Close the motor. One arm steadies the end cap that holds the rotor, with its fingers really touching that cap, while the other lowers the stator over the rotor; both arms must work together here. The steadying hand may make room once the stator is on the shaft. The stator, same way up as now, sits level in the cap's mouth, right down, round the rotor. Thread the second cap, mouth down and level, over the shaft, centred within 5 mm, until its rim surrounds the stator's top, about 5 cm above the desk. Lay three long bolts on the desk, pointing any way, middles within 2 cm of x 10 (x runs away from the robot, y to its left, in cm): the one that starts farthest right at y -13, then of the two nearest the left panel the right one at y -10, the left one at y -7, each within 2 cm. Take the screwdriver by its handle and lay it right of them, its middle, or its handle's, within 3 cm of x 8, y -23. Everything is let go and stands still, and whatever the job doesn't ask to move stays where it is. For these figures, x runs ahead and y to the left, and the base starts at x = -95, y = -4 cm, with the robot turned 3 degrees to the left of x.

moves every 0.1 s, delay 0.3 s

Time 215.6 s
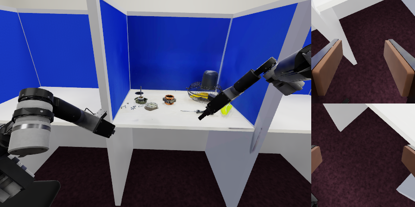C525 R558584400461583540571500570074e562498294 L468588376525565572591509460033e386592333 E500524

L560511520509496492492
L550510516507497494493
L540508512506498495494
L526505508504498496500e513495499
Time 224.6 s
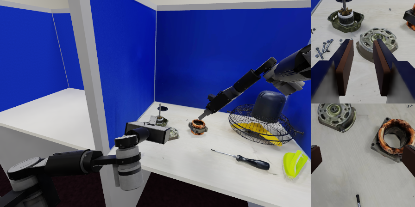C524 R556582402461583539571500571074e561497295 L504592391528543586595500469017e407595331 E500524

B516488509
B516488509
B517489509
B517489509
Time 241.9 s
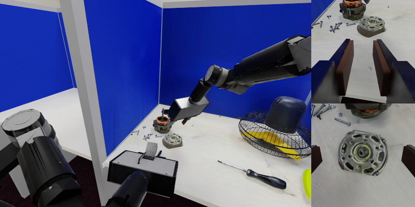C525 R526592390479589541589500546074e561492285 L503584340521540589597501476017e422554326 E500524

hold
hold
hold
R510500499500501500500 B500502506
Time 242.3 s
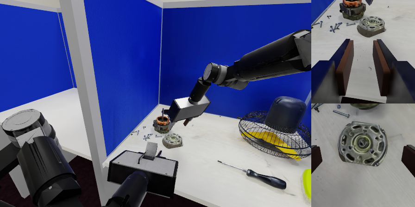C525 R527592389480590540590500545074e562490284 L503584340521540589597501476017e421554326 E500524

R520500498500502500500 B499506512
R523500498500503500500 B499509516
R523500498 B498512520
R523499498500502500500 B498514521
R523500497500503500500 B498515522
R523500497500503500500 B498515522
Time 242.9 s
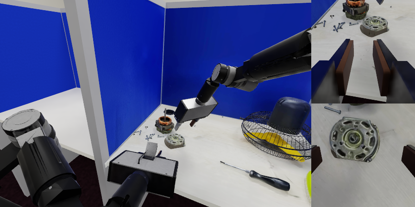C525 R533592389481590540590500543074e565488284 L502584340521540589597501477017e420554325 E500524

R523499497 B498515522
R522500496500502500500 B498515522
R522500496500503500500e506496496 B498515522
R523499496500503500500 B498515522
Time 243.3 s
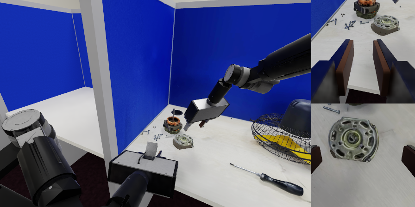C524 R546588392483590541592500538074e570482287 L503580345522540589597501476017e422550332 E500524

R523500496 B497515522
R522500496500502500500 B497515522
R522500496500503500500 B497515522
R523500495500503500500 B498515522
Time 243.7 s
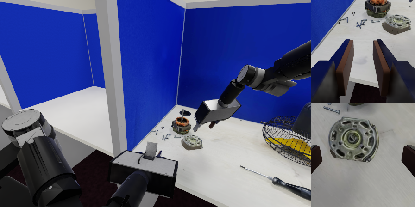C525 R554591387484590541594500535074e574482283 L501583341520540589597501477017e420553326 E500524

R523499495 B498515522
R522499495500502500500 B498515522
R522500494500503500500 B498515522
R522500494500503500500 B498515523
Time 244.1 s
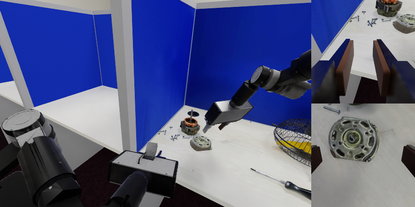C525 R564592386486590542595500531074e578481282 L500585342521540589597501477017e419555327 E500524

R522500494 B498515523
R522500494500502500500 B498515523
R522500494500503500500e506497495 B498515522
R522500494500503500500e506497495 B498515522
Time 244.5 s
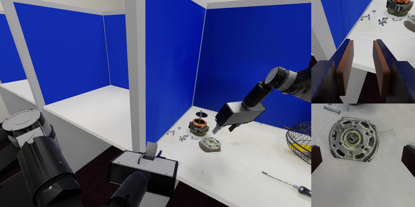C524 R572590382488590542596500527074e582476279 L500582341522540589597501476017e419552327 E500524

R522500493 B498515522
R522500493500502500500 B498515522
R522499493500503500500 B498515522
R522499493500503500500 B498515522
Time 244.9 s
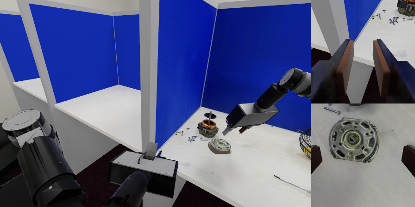C525 R583593379490590543597500523074e587477277 L500585340521540589597501477017e419555325 E500524

R522500492 B498515522
R521500492500502500500 B498515523
R521500492500503500500 B498515523
R521500492501503500500 B498515522
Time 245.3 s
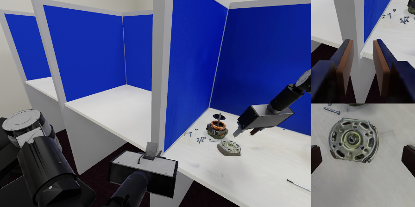C525 R591590378492590543598500519074e590473277 L499582342522540589597501476017e417552329 E500524

R512500496 B499511517
R502500499 B499508511
Re495501501 B500504506
Re495501501
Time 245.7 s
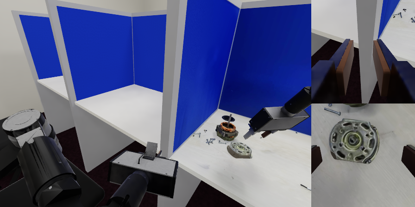C524 R602591374493590544599500516074e599473273 L502583340521540589597501477017e422553326 E500524

hold
hold
hold
R501505498496498499500
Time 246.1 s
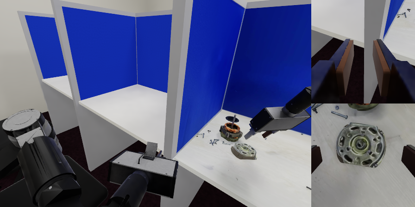C525 R604593371494590544599500514074e597475272 L503585340523540589597501475017e421555327 E500524

R501511497493497499500
R502520496488496498500
R503527493483494496500
R504528493483493496500
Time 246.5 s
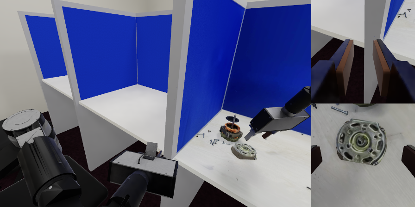C525 R604597370493593536598500518074e594478277 L503585340523540589597501475017e421555327 E500524

R503527493483493497500
R502520496488495497500
R502513498493497498500
R501506499497499499500
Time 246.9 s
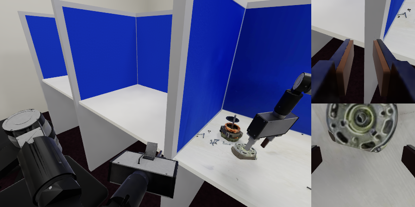C525 R605608367496599511596500528074e590485289 L503585340523540589597501475017e421555327 E500524

hold
hold
hold
hold
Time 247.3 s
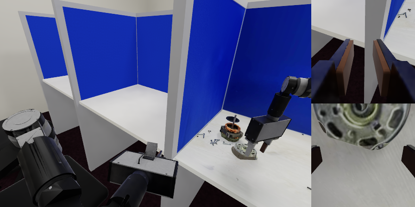C525 R605610367498600506596500529074e589488294 L503585340523540589597501475017e421555327 E500524

R499504501
R499508502
R499507504500501501500
R498506507
R498503508
R498501507
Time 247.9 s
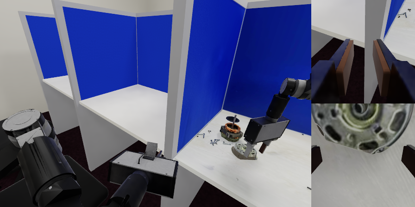C525 R605612368497600507596501528074e589489295 L503585340523540589597501475017e421555327 E500524

R499501504500500500460
R499501501500500500460
R500500500500500500460
R500500500500500500460
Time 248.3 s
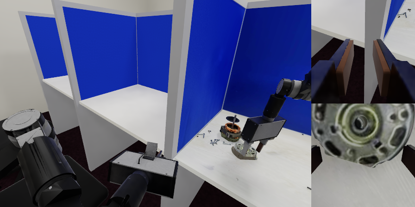C525 R604613370497600507596501528073e589491297 L503585340523540589597501475017e421555327 E500524

R500500500500500500460
hold
hold
hold
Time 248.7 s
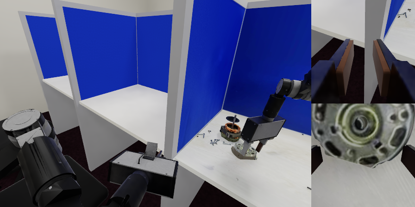C525 R604612370497600507596501528073e588490296 L503585340523540589597501475017e421555327 E500524

hold
R499493500501502500490
R499486499502505500490
R498477500504508501490
R497470502506511501490
R497472504506511500490
R497475505506510500490
R497477506507510500490e494491482
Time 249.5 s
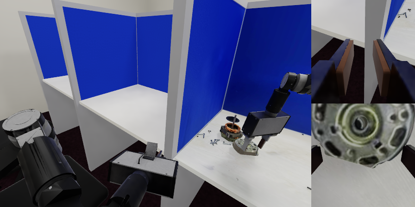C525 R603602371498599514599500514073e586486290 L503585340523540589597501475017e421555327 E500524

R497479508508510500490e494492482
R496480509508510500490
R496480510507510499490
R496482511507510499490
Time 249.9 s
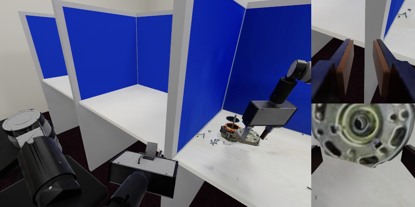C525 R602592374500597525600500497073e581483282 L503585340523540589597501475017e421555327 E500524

R496484512507511499490e492498490
R494487516506509499490e495500496
R493489519505507500490
R492495524504507499490
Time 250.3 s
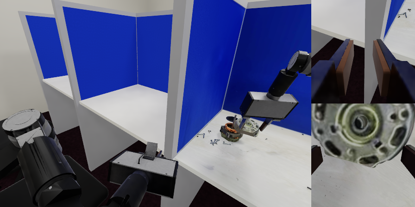C525 R600584379507594535598500481073e575484278 L503585340523540589597501475017e421555327 E500524

R491500530503506499490
R494504526501504499490e504509520
R498506521500503499490e510506518
R500506516
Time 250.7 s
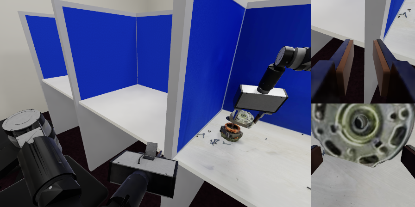C525 R596582389510591539596501472073e573486281 L503585340523540589597501475017e421555327 E500524

R503506511
R502503506
Re505498501
Re505498499
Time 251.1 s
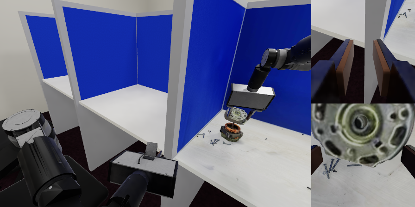C525 R596584396512591539595500469073e574489287 L503585340523540589597501475017e421555327 E500524

hold
hold
hold
R500503499501499501490
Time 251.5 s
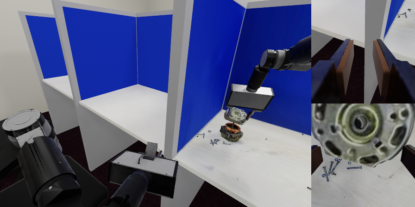C525 R596585397512591539595500469073e576489288 L503585340523540589597501475017e421555327 E500524

R501505499
R501504501
R501502504
R502501505e511498504
R502500505e514498505
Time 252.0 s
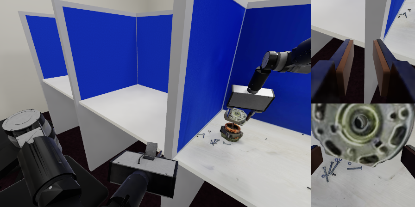C525 R597586397511591540595501470073e577488289 L503585340523540589597501475017e421555327 E500524

R501499503497500501490
R500499500494500502490
R501499501494501502490
R501499501494501502490
